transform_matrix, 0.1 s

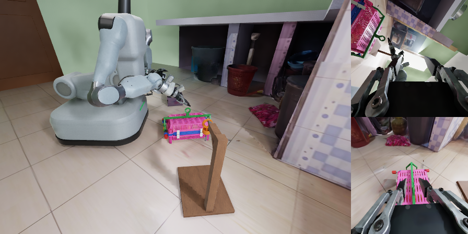R 397 -80 260, 77 14 -62, 17 -99 -1, 35. L 225 172 399, 69 -71 9, 25 35 90, 61. Camera 328 -1060 712, -2 87 -49, 100 3 0
right matrix: 0.611 0.167 0.774 0.397 0.099 -0.986 0.135 -0.080 0.786 -0.006 -0.618 0.260; gripper: 0.035
left matrix: 0.676 0.249 0.694 0.225 0.606 0.349 -0.715 0.172 -0.420 0.903 0.085 0.399; gripper: 0.061

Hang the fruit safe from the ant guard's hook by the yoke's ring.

right matrix: 0.611 0.167 0.774 0.398 0.104 -0.986 0.131 -0.082 0.785 0.000 -0.620 0.256; gripper: 0.034
left matrix: 0.675 0.248 0.694 0.225 0.606 0.349 -0.715 0.172 -0.420 0.904 0.085 0.400; gripper: 0.062
